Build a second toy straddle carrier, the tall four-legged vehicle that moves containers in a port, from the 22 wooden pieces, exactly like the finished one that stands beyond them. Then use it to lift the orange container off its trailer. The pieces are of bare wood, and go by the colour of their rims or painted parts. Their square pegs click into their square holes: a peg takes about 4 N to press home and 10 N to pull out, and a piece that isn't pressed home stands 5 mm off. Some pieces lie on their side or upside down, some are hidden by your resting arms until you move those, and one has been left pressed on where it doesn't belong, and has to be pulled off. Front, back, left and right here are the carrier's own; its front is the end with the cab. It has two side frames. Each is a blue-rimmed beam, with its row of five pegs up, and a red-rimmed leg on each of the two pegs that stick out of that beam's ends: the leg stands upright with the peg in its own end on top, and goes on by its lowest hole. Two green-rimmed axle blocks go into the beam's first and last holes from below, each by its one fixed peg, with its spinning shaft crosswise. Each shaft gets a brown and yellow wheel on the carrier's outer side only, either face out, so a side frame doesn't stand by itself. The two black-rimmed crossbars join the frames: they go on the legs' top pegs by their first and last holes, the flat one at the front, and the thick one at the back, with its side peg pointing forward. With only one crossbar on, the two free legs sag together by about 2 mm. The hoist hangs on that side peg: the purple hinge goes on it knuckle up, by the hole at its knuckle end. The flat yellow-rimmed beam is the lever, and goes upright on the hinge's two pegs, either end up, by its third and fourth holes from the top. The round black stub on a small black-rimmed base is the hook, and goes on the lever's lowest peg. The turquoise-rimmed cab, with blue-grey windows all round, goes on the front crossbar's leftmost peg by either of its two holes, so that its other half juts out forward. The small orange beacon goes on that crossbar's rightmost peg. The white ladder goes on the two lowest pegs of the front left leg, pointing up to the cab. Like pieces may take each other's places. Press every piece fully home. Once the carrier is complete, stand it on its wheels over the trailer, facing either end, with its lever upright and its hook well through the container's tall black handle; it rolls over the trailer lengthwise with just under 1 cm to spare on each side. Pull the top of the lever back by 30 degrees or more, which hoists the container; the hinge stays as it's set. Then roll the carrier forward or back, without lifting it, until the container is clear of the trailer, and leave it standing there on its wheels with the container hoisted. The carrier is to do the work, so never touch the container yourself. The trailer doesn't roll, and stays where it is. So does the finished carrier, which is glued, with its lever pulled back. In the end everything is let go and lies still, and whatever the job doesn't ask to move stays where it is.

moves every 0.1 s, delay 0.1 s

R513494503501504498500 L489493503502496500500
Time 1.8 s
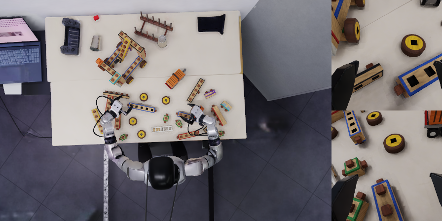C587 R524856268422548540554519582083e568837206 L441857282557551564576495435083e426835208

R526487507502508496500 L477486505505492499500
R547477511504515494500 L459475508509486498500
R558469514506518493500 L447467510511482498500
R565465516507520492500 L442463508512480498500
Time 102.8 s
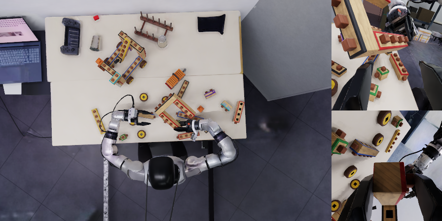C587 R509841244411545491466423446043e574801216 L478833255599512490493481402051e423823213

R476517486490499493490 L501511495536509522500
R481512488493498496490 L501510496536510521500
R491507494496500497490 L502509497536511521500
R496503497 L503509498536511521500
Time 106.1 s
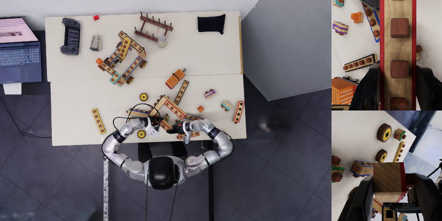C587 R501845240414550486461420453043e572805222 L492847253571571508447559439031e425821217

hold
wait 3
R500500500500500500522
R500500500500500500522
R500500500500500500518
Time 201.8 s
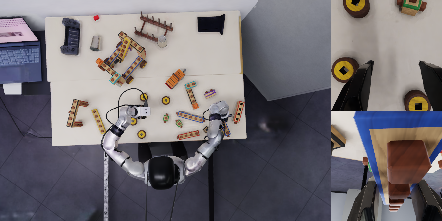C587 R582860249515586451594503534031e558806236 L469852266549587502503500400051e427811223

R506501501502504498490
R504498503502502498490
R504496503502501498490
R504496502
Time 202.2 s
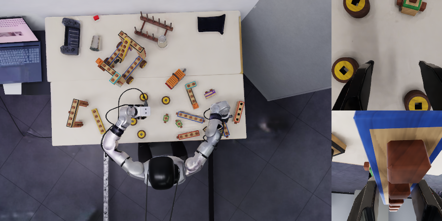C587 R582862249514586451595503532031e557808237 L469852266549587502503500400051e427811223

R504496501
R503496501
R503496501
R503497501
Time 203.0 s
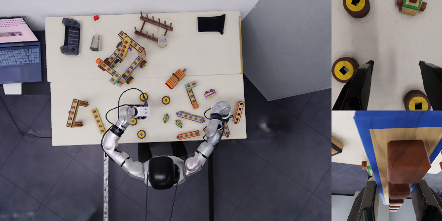C587 R583861249515586452595501531031e557807237 L469852266549587502503500400051e427811223

hold
hold
R497500499
R493500498
R486501496
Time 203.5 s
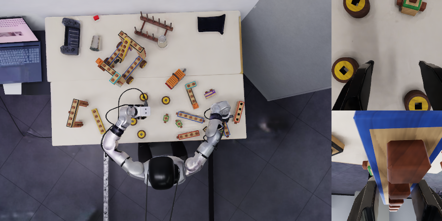C587 R583860249515586452595501531031e557806236 L469852266549587502503500400051e427811223

R480502495
R482504496
R486506497500501500490e494495504
R491506499e493497505
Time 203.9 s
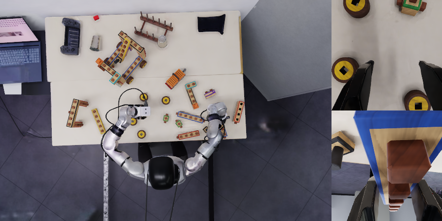C587 R578861248517586452595499532031e558804236 L469852266549587502503500400051e427811223

R492506498
R497505498
R497503500
R498502500
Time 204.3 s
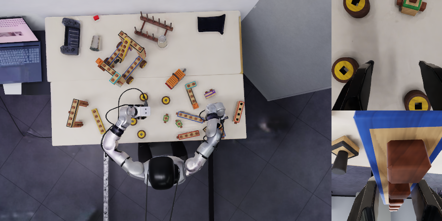C587 R577862247516586452595499530031e557803237 L469852266549587502503500400051e427811223

R498502499
R498502499
R498502499
R498501500
hold
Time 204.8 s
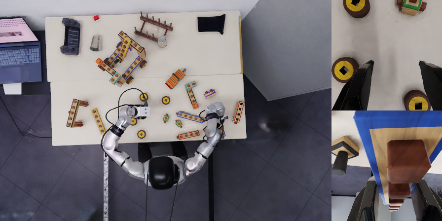C587 R576862247515586452595500530031e557804237 L469852266549587502503500400051e427811223

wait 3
R499501500
R498501500
R498502500
R499502500
R500502500
R500502500
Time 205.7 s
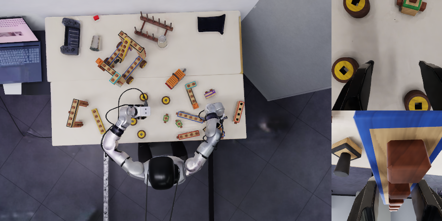C587 R575863247515586451595501530031e556804237 L469852266549587502503500400051e427811223

R501502500
R500502500
R500503500e495499503
R500504500e495499503
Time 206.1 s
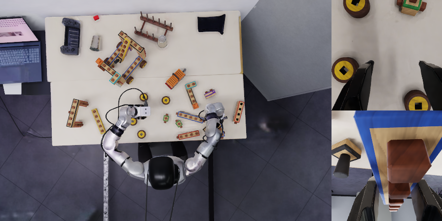C587 R576863247516586452595499530031e556804237 L469852266549587502503500400051e427811223

R501504500
R501505500
R501504499
R501503499
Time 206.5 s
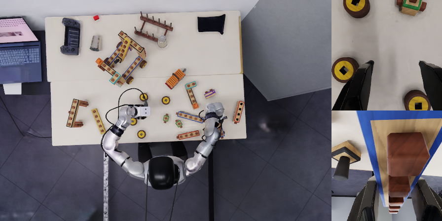C587 R576864247516586452596499529031e555804238 L469852266549587502503500400051e427811223

R501502499
R501502499
R501502499
R501502499
R501502499
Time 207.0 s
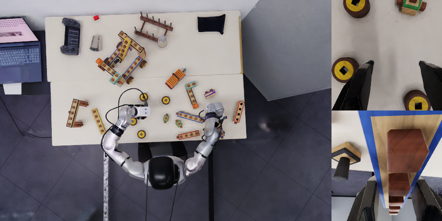C587 R576865247515586452595500530031e555804238 L469852266549587502503500400051e427811223

R501501499
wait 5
R501498499
R501494499
R500492499
R500489499
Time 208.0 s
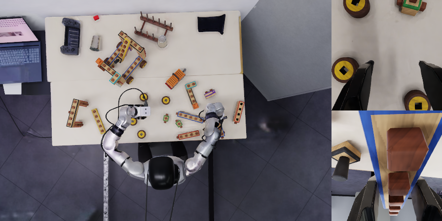C587 R575864247515586452595501531031e555804238 L469852266549587502503500400051e427811223

R501491500
R501494500
R502497501
R502497501
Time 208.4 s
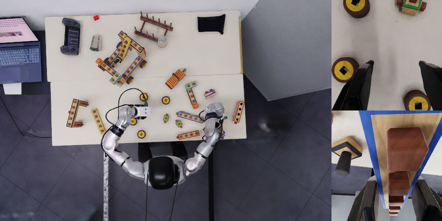C587 R575863247515586451595501531031e555803238 L469852266549587502503500400051e427811223

R502498502
R502498502
R502498501
R501499501
hold
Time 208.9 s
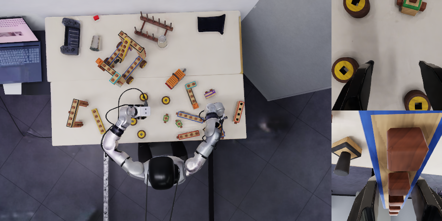C587 R576863247515586452595501531031e555803238 L469852266549587502503500400051e427811223

hold
hold
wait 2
R500500501504499502490
R501500501508499503490
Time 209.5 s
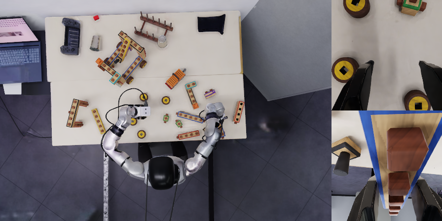C587 R576862247516587453595499531031e556802237 L469852266549587502503500400051e427811223

R498501501507499504490
R494502502504499503490
R495501502
R497500501
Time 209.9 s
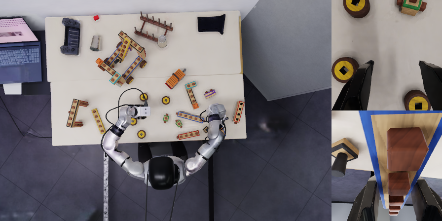C587 R577863247515590458595499531031e559800235 L469852266549587502503500400051e427811223

R498500501
R498500501
R498500501
R498500501
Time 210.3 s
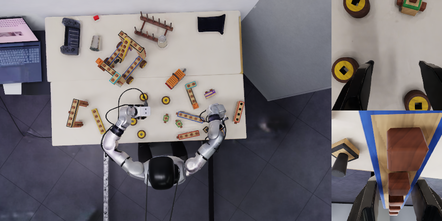C587 R576863247514590458595500531031e559800235 L469852266549587502503500400051e427811223

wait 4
R501500500
R502500500
R502501500
R502502500
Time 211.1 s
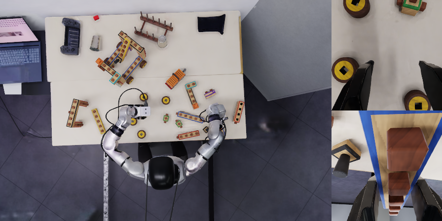C587 R576863248513590459595500532031e559800235 L469852266549587502503500400051e427811223

R502502500
R501502501
R500502501
R500503500
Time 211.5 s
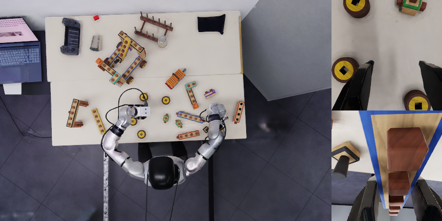C587 R576863248513591459595501531031e559800235 L469852266549587502503500400051e427811223

R501502498
R500502497
R500502497
R500502496
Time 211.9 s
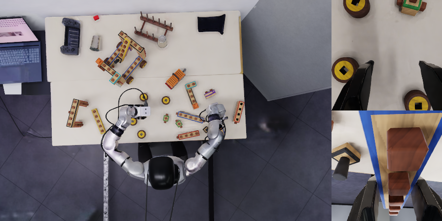C587 R576863248513590459595500531031e559801235 L469852266549587502503500400051e427811223

R501501496
R502502496e499497501
R502502497e498497501
R503502497
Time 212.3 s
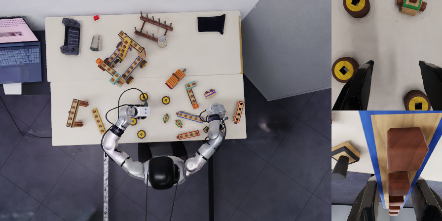C587 R576864247513590459595501531031e559800235 L469852266549587502503500400051e427811223

R503501499
R503501501
R503500501
R502501502
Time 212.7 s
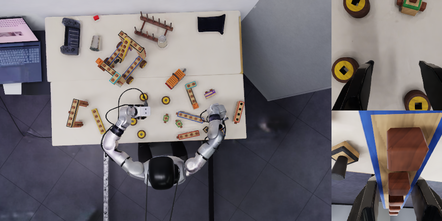C587 R577864248512590459595501531031e558800236 L469852266549587502503500400051e427811223

R502501501
R501501501
hold
R501501498
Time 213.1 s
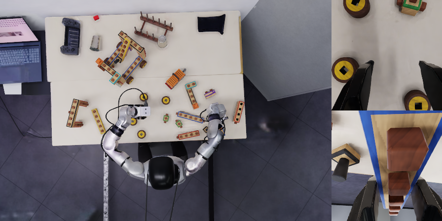C587 R576864248512591459595501531031e558800236 L469852266549587502503500400051e427811223

R501501497
R499501497
R500501496
R500501496
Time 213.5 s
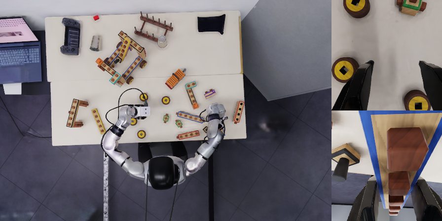C587 R576864248513590459595500531031e558800236 L469852266549587502503500400051e427811223

R501501498
R501501500
R501503500
R502504499
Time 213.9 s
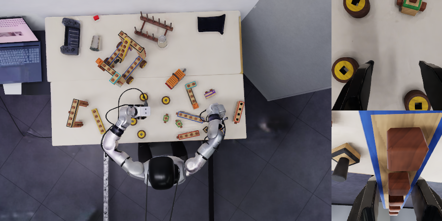C587 R576864248513590459595500531031e558800236 L469852266549587502503500400051e427811223

R502504499
R501502500
hold
hold
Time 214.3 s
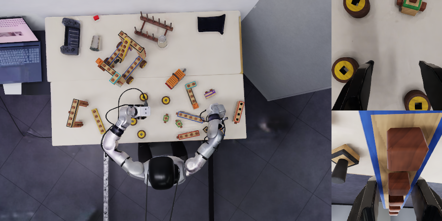C587 R576865248513590459595500531031e558801236 L469852266549587502503500400051e427811223

hold
hold
hold
hold
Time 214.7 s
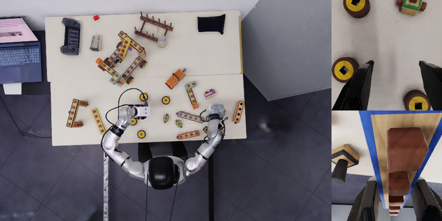C587 R576865248513590459595500531031e558801236 L469852266549587502503500400051e427811223

R500503499
R499505499
R499506499500500501490
R499505499
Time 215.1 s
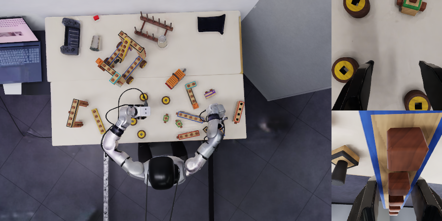C587 R576866247514590458595500531031e558802236 L469852266549587502503500400051e427811223

R499503500
R499503500
R499502499
R498502499
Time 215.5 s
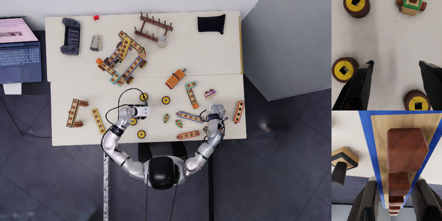C587 R576866247513590459595500530031e558802236 L469852266549587502503500400051e427811223

R499502499
R500500499
hold
R500500499
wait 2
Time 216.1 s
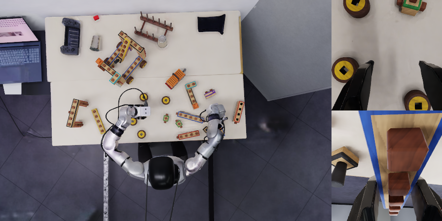C587 R576866247513590459595501531031e558802236 L469852266549587502503500400051e427810223

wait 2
R500494500 L491506494499500506521
R500489500 L482512489499499513521
R500482500 L468522480499499523512
R501479499 L460528474499499529500
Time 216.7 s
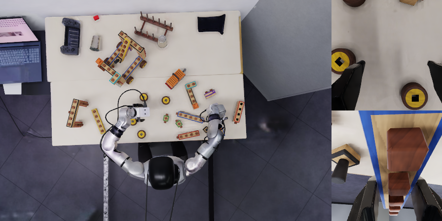C587 R576864248512590459595502532031e558800236 L464855263538592502505500400071e425809221

R501482499 L458528473499499529500
R501486498 L462526475498499527500
R501491499 L471519482499500520500
R501495500 L478515487499500515500
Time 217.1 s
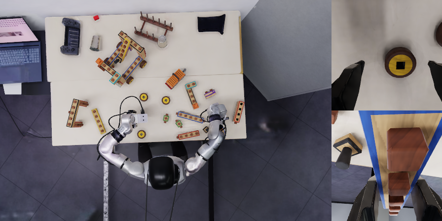C587 R576859247512590458595502532031e559797235 L450864254506600500506500400071e423808218

R501497501 L487509493500500509500
R501497501 L493505496500500505500
R501497501 L497502498
R501497502 L498501499
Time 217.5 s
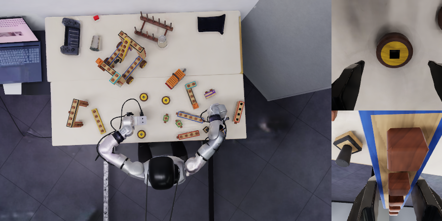C587 R576859247512590458595502532031e559796235 L448865252500600500505500400071e423808218

R501498502 L498501499
R500498501 L499501499
L499501499
hold
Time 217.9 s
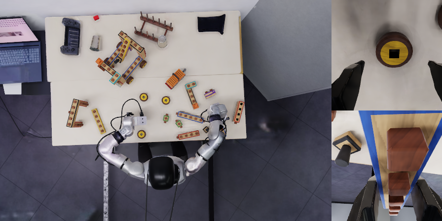C587 R576858247513590459595501531031e559796235 L447865252500600500505500400071e423808218

hold
hold
L499504500
L499508500
L499514501
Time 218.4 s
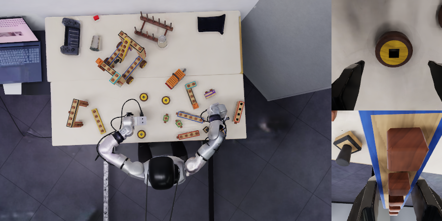C587 R576858247513590458595501531031e559796235 L447867252499600500505500400071e423809218

L500519502
L500521502
L500519502
L500514502
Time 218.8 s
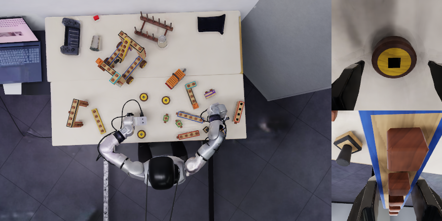C587 R576858247513590458595501531031e559796235 L447873252499600500505500400071e423812218

L501511502
L501506501500500500460
L501503501500500500460
L500501500500500500460
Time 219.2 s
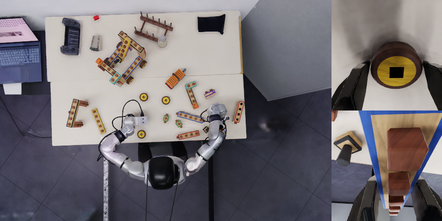C587 R576858247513590458595501531031e559796235 L447876252499600500505500400051e424814219

L500501500500500500460
L501501500500500499460
L500501500500500500460
hold
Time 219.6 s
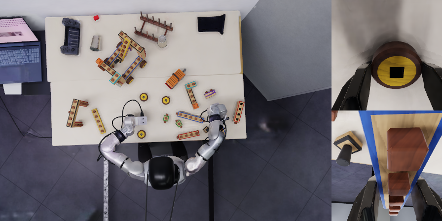C587 R576858247513590458595501531031e559795234 L447876252499600500505500400051e424813219

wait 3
R496494511505497505490 L501494500
R491487522509494510490 L501487500
R480478537516490519490 L507477505503503498490
R474473546520488523490 L513470510506506497490
R464471548522489525490 L532471526516513494490
